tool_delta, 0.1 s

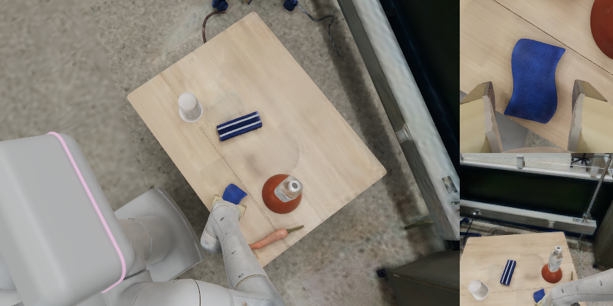R -1 1345 64, 13 95 30, 93 0 -38, 85. Camera 1394, 0 98 18, 100 0 0

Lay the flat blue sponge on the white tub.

R496497502501499499501
